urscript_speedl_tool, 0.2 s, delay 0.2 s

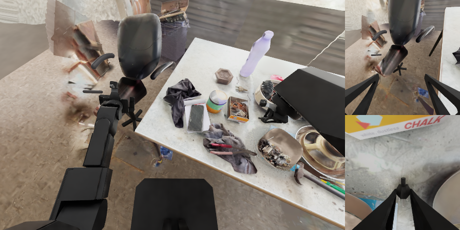R 499 598 325, -16 99 5, 40 2 92, 29. L -248 510 390, -9 52 85, 99 15 2, 99. Base. Camera 615, 1 86 50, 100 -1 0

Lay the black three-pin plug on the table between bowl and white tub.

speedl(in_tool([0.001, 0.003, 0.000, 0.00, 0.00, 0.00]), a=5) # right
rq_move(254) # right
speedl(in_tool([0.000, 0.000, 0.000, 0.00, 0.00, 0.00]), a=5) # left
rq_move(2) # left
set_base([0.000, 0.000, 0.00])
